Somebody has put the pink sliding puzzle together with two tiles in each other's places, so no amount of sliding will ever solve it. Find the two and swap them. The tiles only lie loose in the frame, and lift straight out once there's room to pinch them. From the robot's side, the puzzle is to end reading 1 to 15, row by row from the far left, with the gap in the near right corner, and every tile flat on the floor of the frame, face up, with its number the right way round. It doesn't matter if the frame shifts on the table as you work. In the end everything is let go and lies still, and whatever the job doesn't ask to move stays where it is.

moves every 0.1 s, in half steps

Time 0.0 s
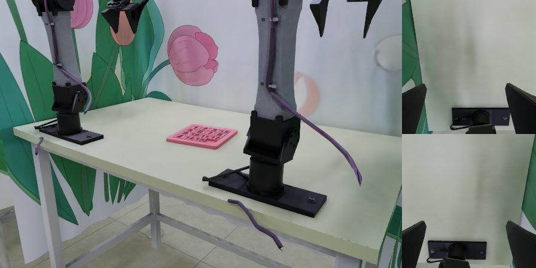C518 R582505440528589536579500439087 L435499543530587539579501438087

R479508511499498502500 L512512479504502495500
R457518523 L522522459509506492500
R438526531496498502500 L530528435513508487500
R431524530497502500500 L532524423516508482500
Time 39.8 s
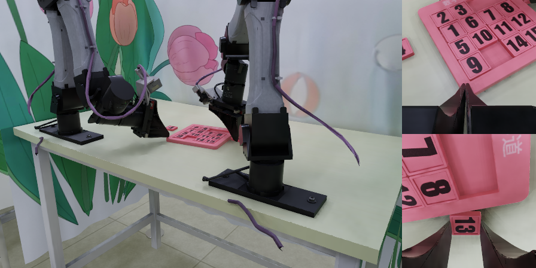C518 R529576471491599513568497574030 L474569468582521553553506415000

R498536463486496505491 L480576474489526537500
R502518478493498502490 L478576476489526537500
R506498492500500500490 L478576476489526537500
R507478498503500500490 L478576476489526537500
R506460502506500499490 L480576474489526537500
R505444504 L480576474489526537500
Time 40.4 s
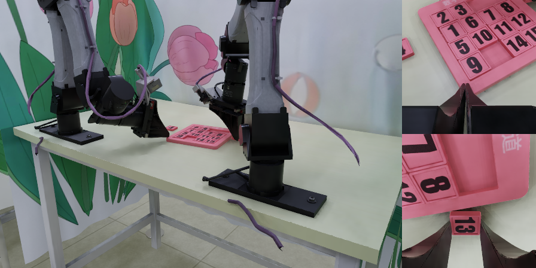C518 R529574471492599512568497573030 L474569468582521553553506415000

R502434504507500501490 L478576476489526537500
R494452475508488503490 L478576476489526537500
R487476445505476506490 L478576476489526537500
R484496419498468506490 L480576474489526537500
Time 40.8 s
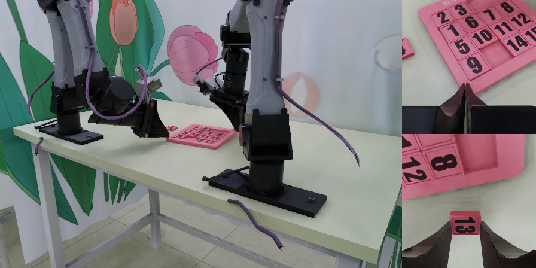C518 R529568468492599514565494576030 L474569468582521553553506415000

R483514414496462505490 L478576476489526537500
R483522421498462506490 L478576476489526537500
R483520431499466507490 L478576476489526537500
R484512449501472508490 L480576474489528537500
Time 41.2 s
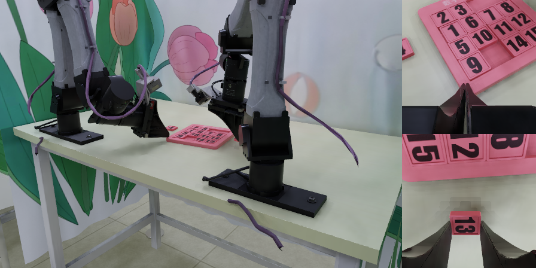C518 R528571457492599511553495585030 L474569468582521553553506415000

R486518466498480509490 L480576474489526537500
R487524477495486509490 L479574471489526537500
R487528477494490508490 L478576473489526537500
R487530475491492508490 L478576476489526537500
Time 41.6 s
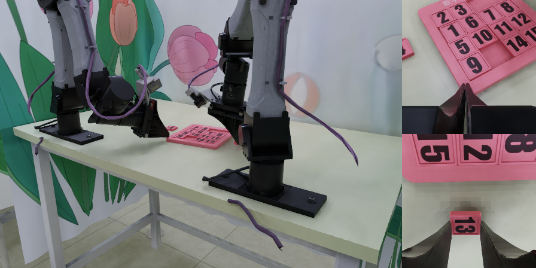C518 R528573456491599512549494587030 L474569468582521553553506415000

R489530469489494507490 L477576477489526537500
R490528467489496507490 L478576476489526537500
R490526467489498507490 L480576474489526537500
R493526467488498509490 L480574474489526537500
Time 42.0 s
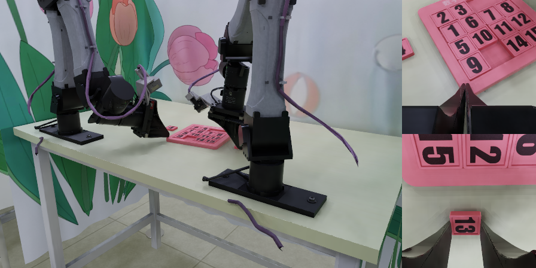C518 R528576455491599511549495587030 L474569468582521553553506415000

R493526467488498509490 L478576476489526537500
R493526467488498509490 L478576476489526537500
R490526467488498509490 L478576476489526537500
R490526467488498509490 L478576476489526537500
R490526467487498507490 L480576474489526537500
R490526467488498509490 L480576474489526537500
R493524467488498509490 L478576476489526537500
R493524467488498509490 L478576476489526537500
R490526467488498509490 L478576476489526537500
R494512478494498505490 L480576474489526537500
R500500490500500503490 L480576474489526537500
R501500488500500503515 L478576476489526537500
R501502488500500503515 L478576476489526537500
